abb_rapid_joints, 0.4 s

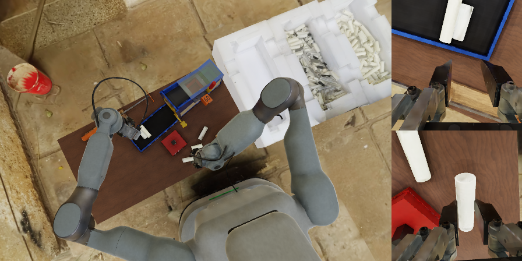R joints 24 78 -99 114 -78 30 -31, 259 84 220, 7 31 -95, -98 19 -1, 19. L joints -16 -38 67 -82 12 -22 71, 499 290 273, -2 -4 -100, -58 82 -2, 32. Camera 275 58 1493, 8 -4 -100, -38 -92 0
T_ROB_R: MoveAbsJ [24.2,78.0,-99.1,113.8,-78.1,29.8,-30.5], vmax, fine, tool0;
T_ROB_R: g_MoveTo 19.0;
T_ROB_L: MoveAbsJ [-15.5,-38.4,66.6,-81.8,11.5,-22.2,71.3], vmax, fine, tool0;
T_ROB_L: g_MoveTo 32.2;

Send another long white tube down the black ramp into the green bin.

T_ROB_R: g_MoveTo 0.0;
T_ROB_L: MoveAbsJ [-15.5,-41.5,69.6,-85.3,16.6,-25.1,68.7], vmax, fine, tool0;
T_ROB_L: g_MoveTo 31.4;
